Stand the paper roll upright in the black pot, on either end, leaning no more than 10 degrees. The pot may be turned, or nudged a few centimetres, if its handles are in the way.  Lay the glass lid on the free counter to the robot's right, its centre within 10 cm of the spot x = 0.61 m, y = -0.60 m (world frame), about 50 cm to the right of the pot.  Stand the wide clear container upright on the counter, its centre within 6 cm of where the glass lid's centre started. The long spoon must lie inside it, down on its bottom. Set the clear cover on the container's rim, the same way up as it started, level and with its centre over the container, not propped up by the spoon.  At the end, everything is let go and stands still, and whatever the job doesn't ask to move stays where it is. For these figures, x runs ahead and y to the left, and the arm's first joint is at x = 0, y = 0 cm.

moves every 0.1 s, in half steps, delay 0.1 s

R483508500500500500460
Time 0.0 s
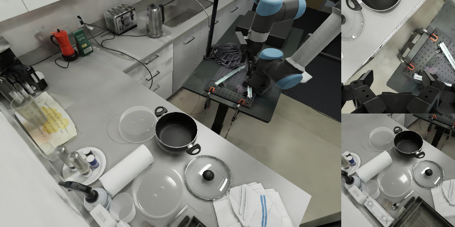C553 R585654434499600501495499600085

R466516500500500500460
R427536499500500500460
R395554498
R361572497500500500460
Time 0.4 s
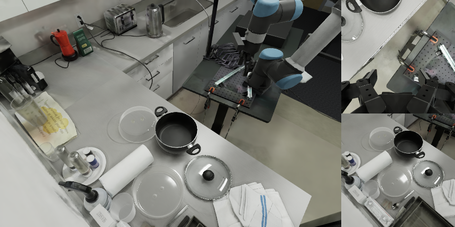C553 R579656434499600501495499600058

R335586498499500498460
R321596499499500498460
R310600499499500498460
R306602498499500498464
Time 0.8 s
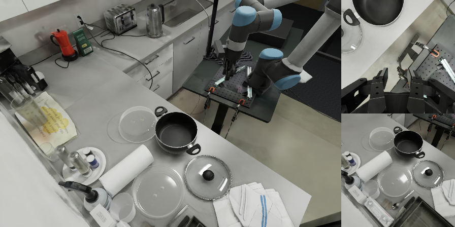C553 R556668433499600500495500600015

R304604499500500500478
R302604499500500500492
R302606499500500500495
R302606499
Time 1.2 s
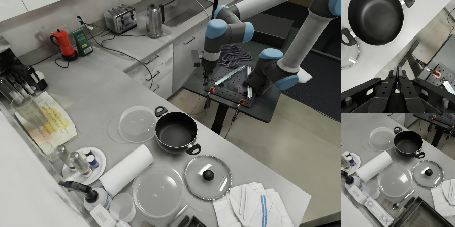C553 R535678433499600500495500600001

R302606499
R302606499
R301606498
R304608499
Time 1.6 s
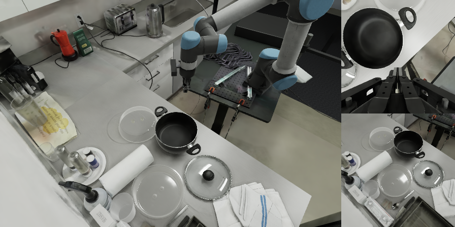C553 R511691432499600500495500600001

R306612498
R310618499
R314624497
R318632498
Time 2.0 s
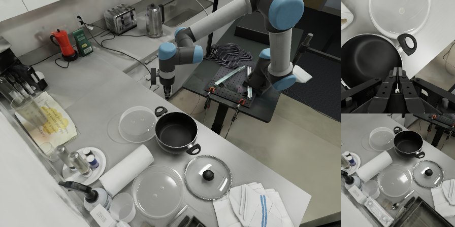C553 R488704432499600500495500600001

R325640498
R332648499
R338656499
R353656500
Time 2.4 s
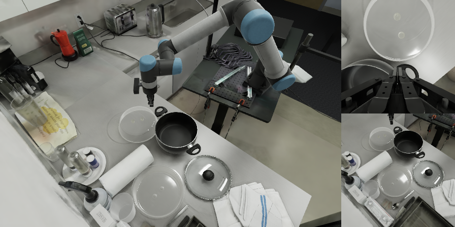C553 R466720431499600500495500600001

R366654500499500498499
R394632500
R417610500
R448576502
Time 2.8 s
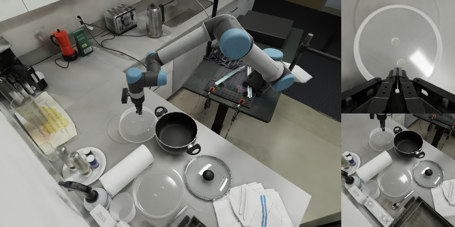C553 R450738431499600500495500600001

R471550502
R486530503
R496518501
R501512502
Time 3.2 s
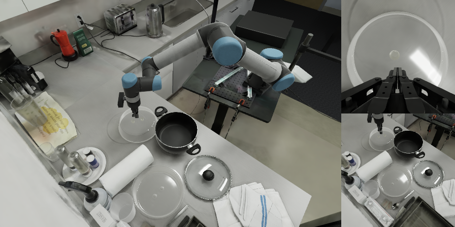C553 R447742431499600500495500600001

R503508501
R503506501
R503504501
hold
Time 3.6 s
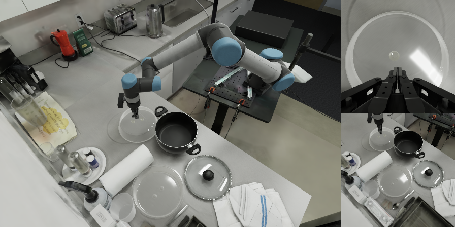C553 R447743431500600500495500600001

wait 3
R500502500
R499504498
R499506498
R499506498
R499506498
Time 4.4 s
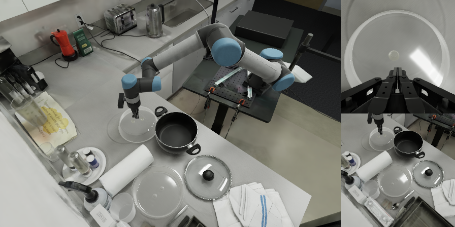C553 R447743431500600500495500600001

R499506498
R499506498
R499506498
R499508496
R499510496
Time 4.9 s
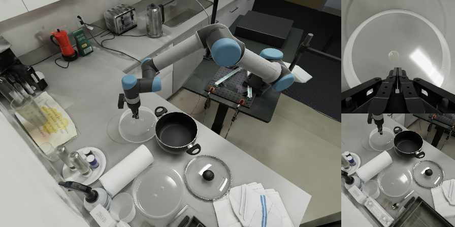C553 R447744431500600500495500600001

R501510496
R501510496
R499508496
R499506496
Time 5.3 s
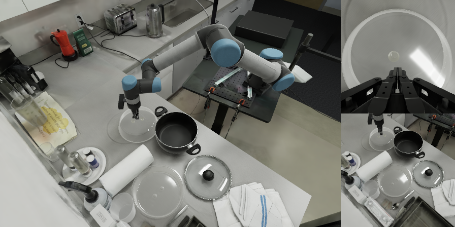C553 R447745431500600500495500600001

R501508496
R501508496
R501508496
R501508496
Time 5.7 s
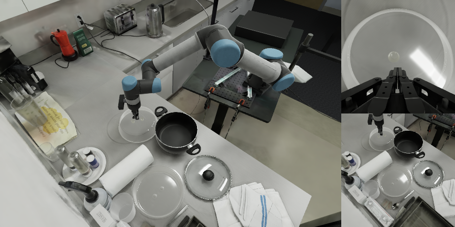C553 R447746431500600500495500600001

R501508497
R501510497
R501508497
R501510497
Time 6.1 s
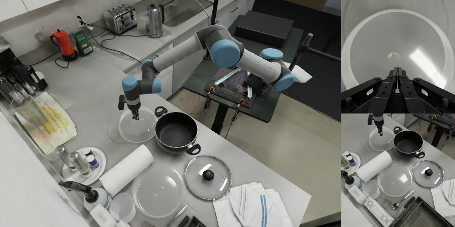C553 R447747431500600500495500600001

R501510497
R501510497
R501512497
R500500500
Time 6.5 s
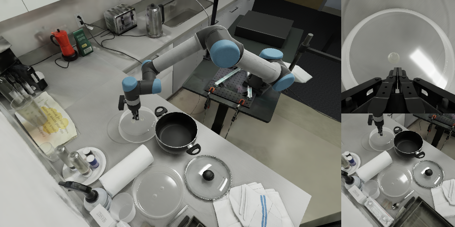C553 R447747431500600500495500600001

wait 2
R502496499
R502494499
R502496499
R504496516
R507498531
R515498565
R523498592
R539498609
R556498618
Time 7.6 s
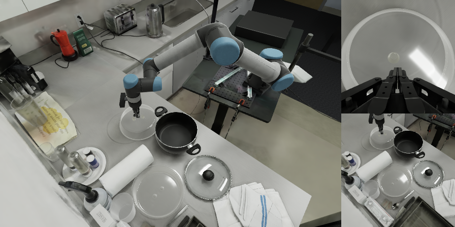C553 R449747439500600500495500600001

R571498619
R583498617
R591498612
R597498609
